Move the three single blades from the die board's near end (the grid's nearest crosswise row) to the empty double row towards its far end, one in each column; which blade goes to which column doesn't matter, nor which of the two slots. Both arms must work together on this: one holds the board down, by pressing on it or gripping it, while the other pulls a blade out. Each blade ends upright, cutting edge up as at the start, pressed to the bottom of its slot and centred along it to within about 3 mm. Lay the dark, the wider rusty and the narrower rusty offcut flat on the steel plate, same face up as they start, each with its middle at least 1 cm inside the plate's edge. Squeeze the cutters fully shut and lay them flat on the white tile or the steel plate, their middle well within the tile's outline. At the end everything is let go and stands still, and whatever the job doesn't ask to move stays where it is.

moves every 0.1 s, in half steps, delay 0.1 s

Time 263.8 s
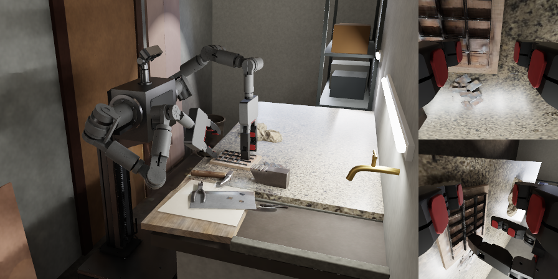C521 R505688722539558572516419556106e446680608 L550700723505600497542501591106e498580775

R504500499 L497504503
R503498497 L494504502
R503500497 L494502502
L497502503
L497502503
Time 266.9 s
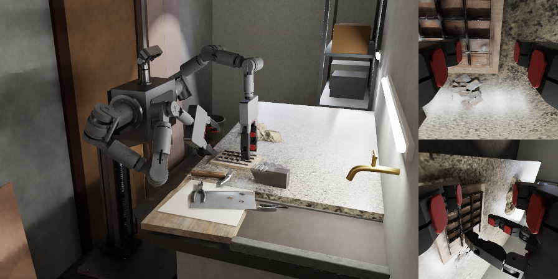C521 R505684722540558571515419557106e448677610 L550700723505600497542501591106e498580775

R496500501 L497504503
R494498502 L487510511
R494500502 L495504504
R496500501 L497504503
L497502503
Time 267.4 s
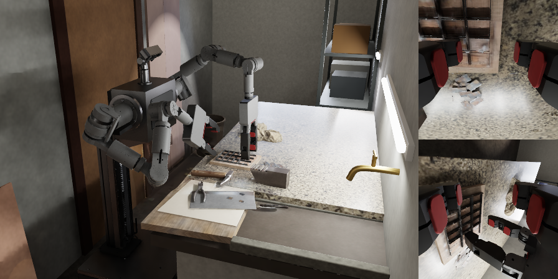C521 R504684722540558571515419557106e448677610 L550700723505600497542501591106e498580775

L497502503
L497502503
L497502503
L495504504
L495504504
L496502501
L497502503
L497502503
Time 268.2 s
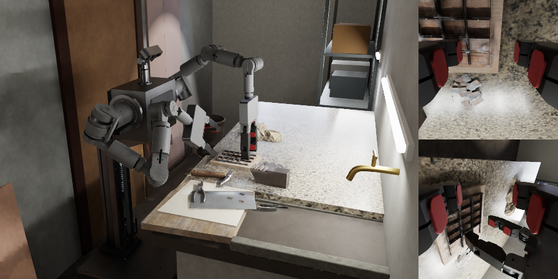C521 R504684722540558571515419557106e448677610 L550700723505600497542501591106e498580775

R499486496508508512500 L504480501500490500500
R497472492518514526500 L513456500500480500500
R500480489521514529500 L510468503500470500500
R500496487520514527500 L502488506498464501500
R502508487521516529500 L495496510498462501500
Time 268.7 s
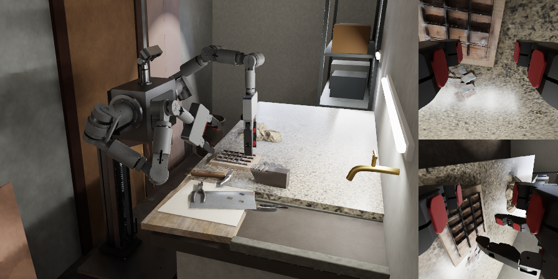C521 R504680721538555574533417545106e447678610 L552695724504600498527500596106e498581775

R504516486521516529500 L496494508498462501500
R504518486520516527500e470528481 L498494507498464501500
R504516486520514527500e469526479 L498496507498464501500
R505516485521514529500 L498496507500462500500
R504516486521516529500 L497496510500462500500
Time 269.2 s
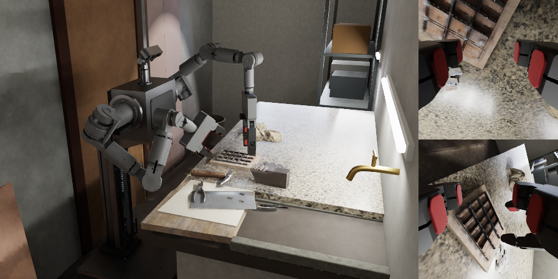C521 R505684717535550579559423523106e439686607 L551694726504600499492502600106e496579775

R502516489521516529500 L499496509497462499500
R503514490521516529500 L498494507497464499500
R506512492521516529500 L498494507498462501500
R506510494521514529500e473520497 L498496507498462501500
R504508494521514529500e473518497 L499498509500462500500
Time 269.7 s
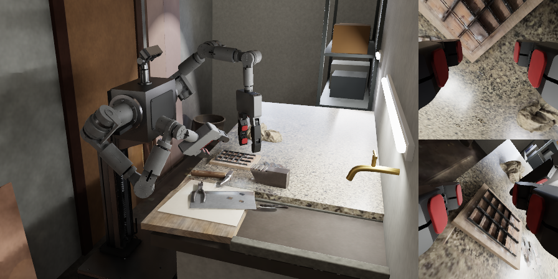C521 R507688714534543583579439500106e431694608 L550693729505600498458503591106e493576776

R503506497520516527500 L501498508500464500500
R505506496520516527500 L499500509498464501500
R505508496521516529500 L501500508497462499500e499492509
R505506496521516529500 L501498508497462499500
R505506496521514529500 L503498508498462501500
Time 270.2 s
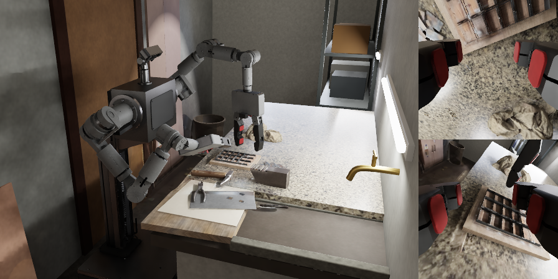C521 R507689713536536586591464478106e423699609 L550692731505600499429504571106e491575776

R505506496521516529500 L503500509500462500500
R505506496520516527500 L501502508500462500500
R504508499512510517500e477510500 L500502506498472501500
R502510499505504509500e487504492 L499500504498482501500
R500510500 L499500503500486500500
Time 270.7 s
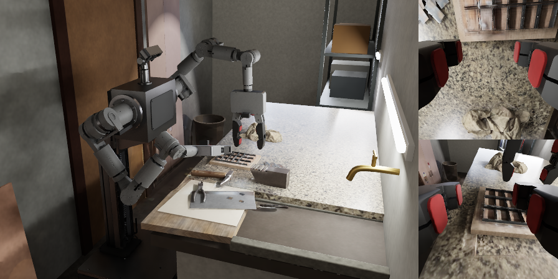C521 R509692711539531587592488463106e416703612 L550692733505600500411505545106e491575777

R500508500503502503500 L501500502500488500500
R500508500 L501500504500490500500e508498510
R500508500501502504500 L499500503500490500500e506496511
R502504499 L501500502500494500500
R500504500 L501504502500494500500
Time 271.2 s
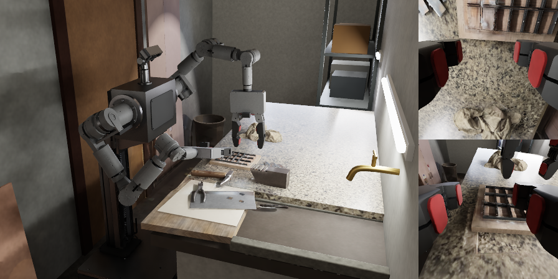C521 R509693712539531587592492462106e415704612 L550692733505600500407505537106e491574777

R500504500 L501506502500490500500
R500504500 L501504502500490500500
L501504502498492501500
R500504500 L499506503498492501500
R500504500 L499506503500490500500
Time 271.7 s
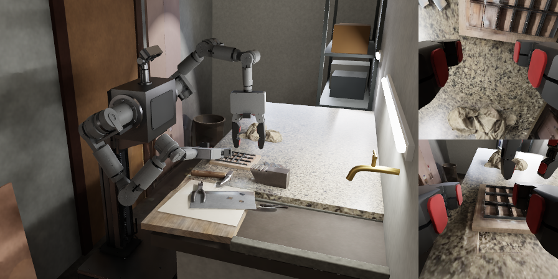C521 R509694712539530587592491462106e414704612 L550693734505600500405505530106e491575777

Re496500489 L501504502500494500500
Re496500489 L500506500e508498510
L500506500e510498509
L501506502
L500506500
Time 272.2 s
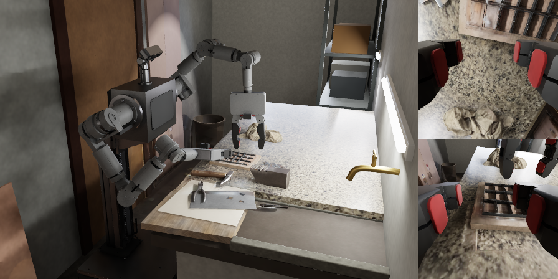C521 R509695711539531587592491461106e414704611 L551694734505600500404505527106e492574778

L500504500
hold
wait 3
L500504500
L501506502
L500506500
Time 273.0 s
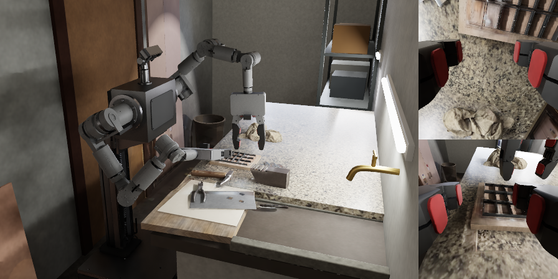C521 R509695711539531587592491461106e414704611 L551695734505600500404505526106e492574778

L500504500
L500504500
L500506500
L500506500
hold
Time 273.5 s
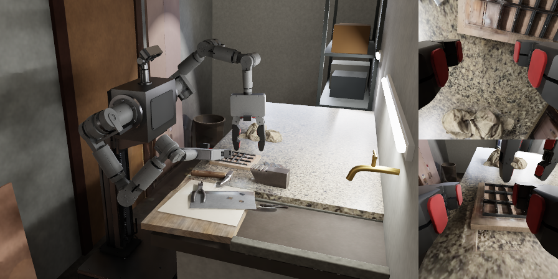C521 R509695711539531587592491461106e414704611 L551697734505600500404505526106e493575778

L500504500
L500504500
L500504500e510500509
L500506500e510500511
L503506501
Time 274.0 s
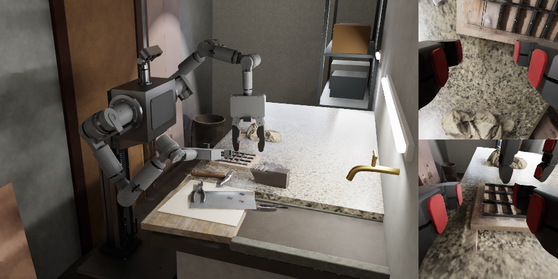C521 R509695711539531587592491461106e414704611 L551698734505600500404505526106e493575779

L501506502
hold
L500504500
L502504499
L500504500
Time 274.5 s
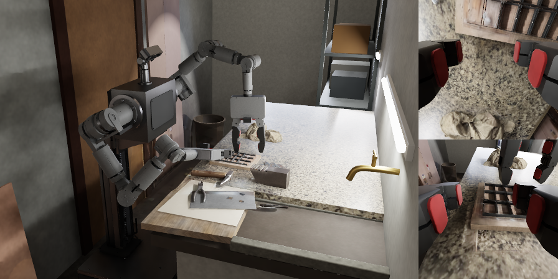C521 R509695711539531587592491461106e414704611 L551699734505600500404505526106e494575780

L500504500
L500500500
L500500500
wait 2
L500502500
L500506500
L500506500
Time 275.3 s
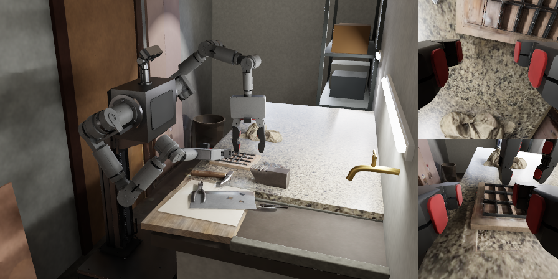C521 R509695711539531587592491461106e414704611 L551699734505600499404505526106e494575780

L500504500
L500504500
hold
hold
hold
hold
L498500501
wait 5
R496506506
R489512512
R492512507
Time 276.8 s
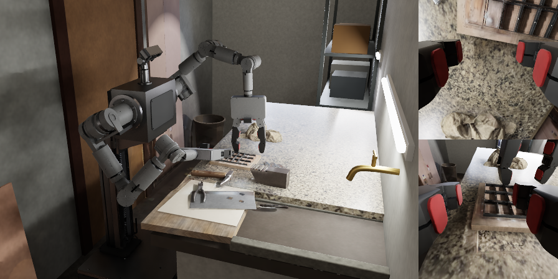C521 R509695712539531587592492462106e413704611 L551699734506600499404506527106e494575780

R498508501
R500504500
hold
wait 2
R500502500500498500460
R500502500500498500460
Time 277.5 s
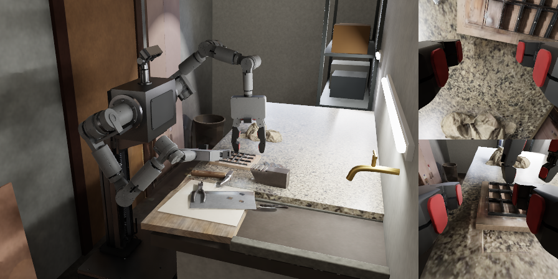C521 R508697713539531587592492462079e412705612 L551699734506600499404506527106e494575780

R500500500500500500460
R501500502500500500460
R503500509500500500490 L493506505
R508500516500500500472 L495508504
R509500518
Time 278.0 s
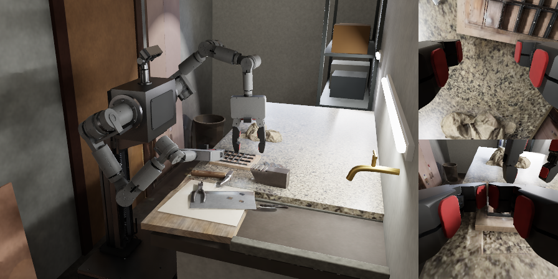C521 R508697715538531587592492462004e412705613 L551699734505600499404505526106e494575780

R505500515
R507500513 L498510505
R507498513 L498510505
R503498508
R501494504e501496485
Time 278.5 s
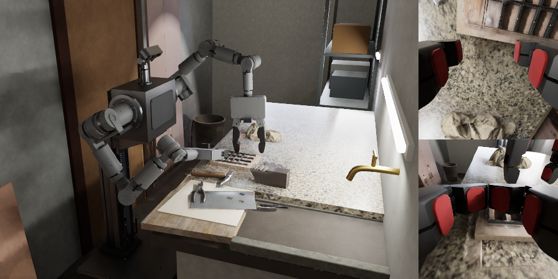C521 R510697718539531587592492462001e414705614 L551699734505600499404506526106e494575780

R501490502e504496482
R500472500
R500456500
R501470502
R500494500
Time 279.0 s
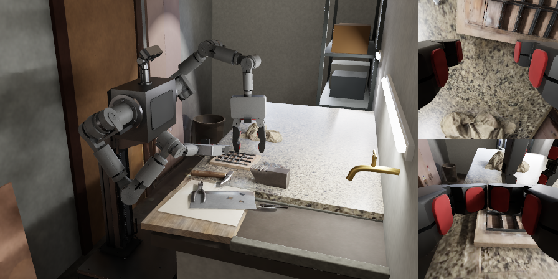C521 R510691718539531587592492462001e417703612 L551699734505600499404506526106e494575780

hold
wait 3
R511500496
R523500492497502503500
R526498489495504504500
R528498488
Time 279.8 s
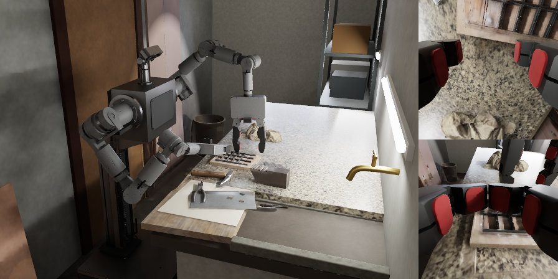C521 R512691717539532586592493461001e420701611 L551699734505600499404506526106e494575780

R528500488497502503500
R526500491495502504500
R526498489495504504500
R526498489
R526500489497502503500
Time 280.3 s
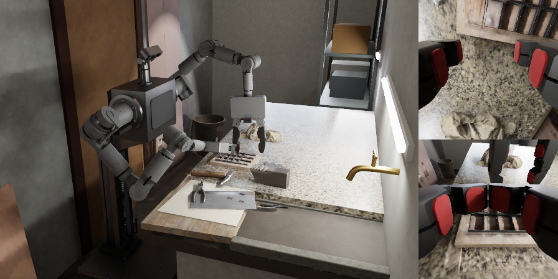C521 R519691714540536584591494459001e427697610 L551699734505600499404506526106e494575780

R526498489495502504500
R526496489494504502500
R526500489496504501500
R528500488497502503500
R528500488497502503500
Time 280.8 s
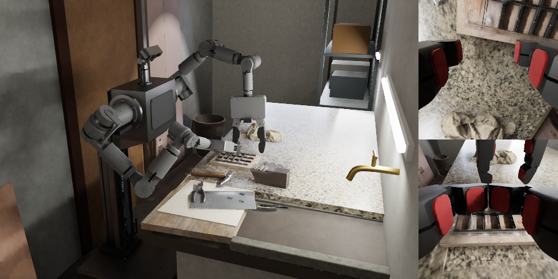C521 R526691711541541582590495457001e433693609 L551699734505600499404506526106e494575780

R526498491497504503500
R525498491495504504500
R526500489
R526502489499502503500
R523504492499502503500
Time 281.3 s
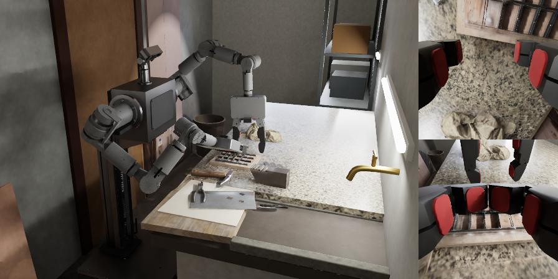C521 R533691708542544579589496455001e438688608 L551699734505600499404506526106e494575780

R521502493
R519500493498500501500
R517502494
R515502495498502501500
R513502495
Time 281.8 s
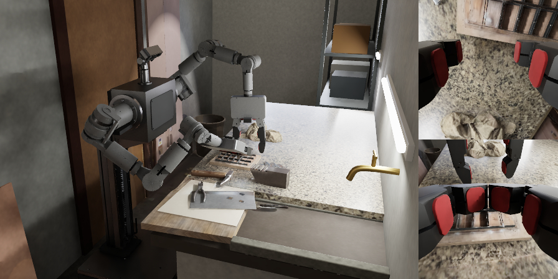C521 R538692706542546578589496454001e441685608 L551699734505600499404506526106e494575780

R511500496
R511500496498500501500
R509502497
R509502497
R508504497
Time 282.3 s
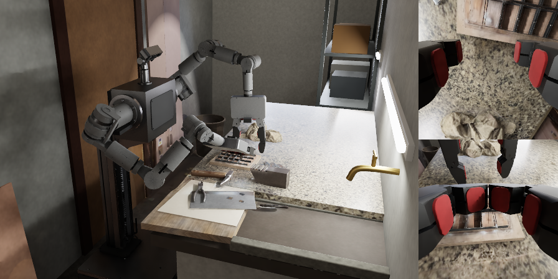C521 R541692705543547577588496453001e443683608 L551699734505600499404506526106e494575780

R506504500
R506502500
R506502498
R504502499
R504502501
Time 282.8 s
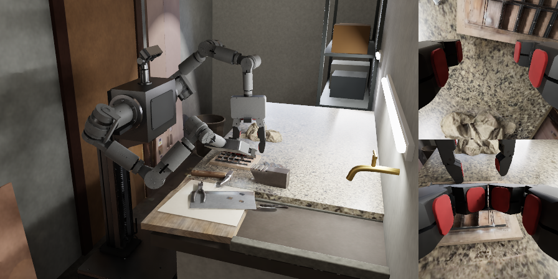C521 R542694705543548577588496453001e443683608 L551699734505600499404506526106e494575780

R502502499
R500504500
R502506499
R502506499
R500504500e498498488
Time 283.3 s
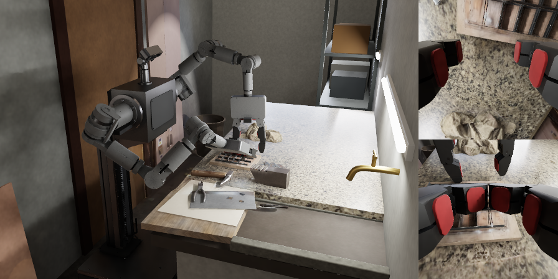C521 R543694705543547577588496454001e443683608 L551699734505600499404506526106e494575780

R500504500e498498488
R502506499
R502506499
hold
hold
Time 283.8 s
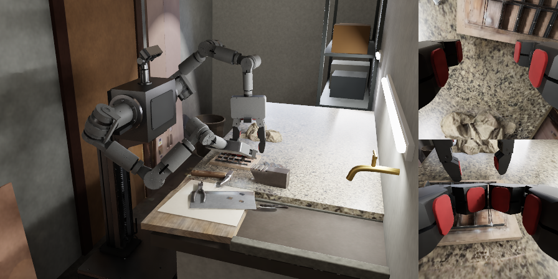C521 R543695705543547577588496453001e443683607 L551699734505600499404506526106e494575780

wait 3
R501500502
R501500504
R501500504
R502500506
R502500506
R500500500
R500500500
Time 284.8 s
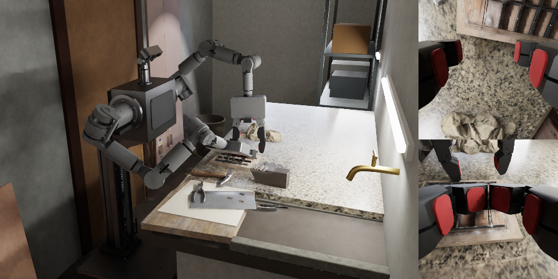C521 R544696705543547577588496453001e443683607 L551699734505600499404506526106e494575780

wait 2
R499500498502500499499
R499502496506500498499
R497504497505500496499
R499502496507500495499
R499502496511500494499
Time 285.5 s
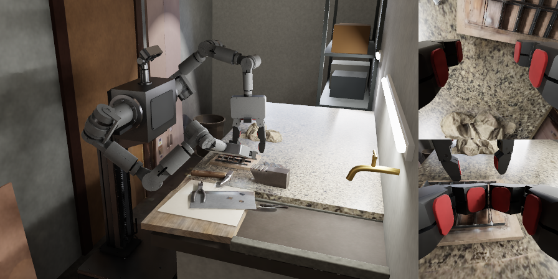C521 R544696705544544579588495453001e440686607 L551699734505600499404506526106e494575780

R499502498508500497499
Re497500491
Re501496491
hold
hold
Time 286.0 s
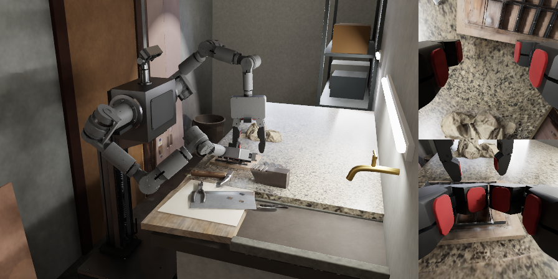C521 R543697705544540580588496453001e438688606 L551699734505600499404506526106e494575780

hold
R500502500
R500504500
R500504500
R500504500
R500504500
R500506500
R500506500
R500500500
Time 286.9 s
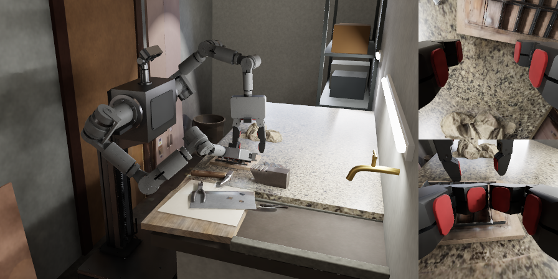C521 R544697705545540580588496453001e437688606 L551699734505600499404506526106e494575780

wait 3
R502502499
R504502499
R504502499
R506502498
R506502498
R506500498
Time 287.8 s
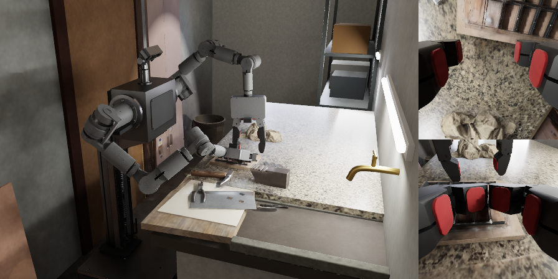C521 R544697705544540581588496453001e438688606 L551699734505600499404506526106e494575780

hold
R504500499e500494487
R504502499e502494487
hold
R504500499
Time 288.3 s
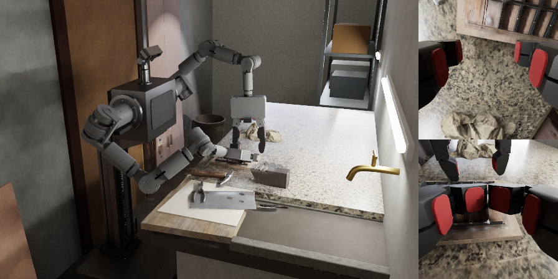C521 R545698704544540581588496453001e438687604 L551699734505600499404506526106e494575780

R506500498
hold
R502502499
R502504499
R501502497502500499500
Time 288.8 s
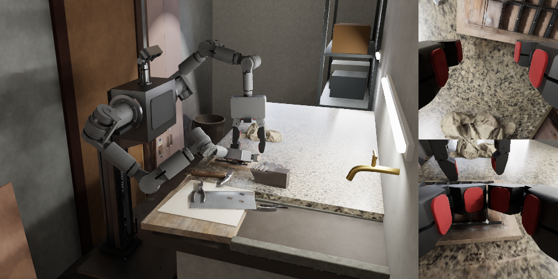C521 R546698704544540581588497453001e438687604 L551699734505600499404506526106e494575780

R499502496503500497500
R499502496
R499502498504500499500
hold
hold
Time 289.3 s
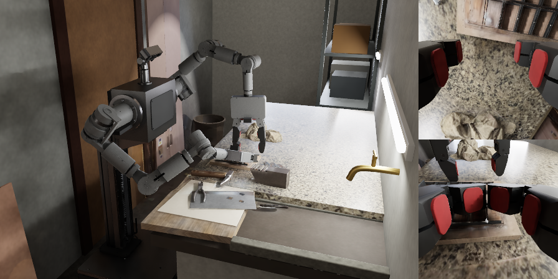C521 R546698704544537582589496454001e437688604 L551699734505600499404506526106e494575780

hold
hold
R497498497
R490494497
R491490493500500500540
R493488487500500500540
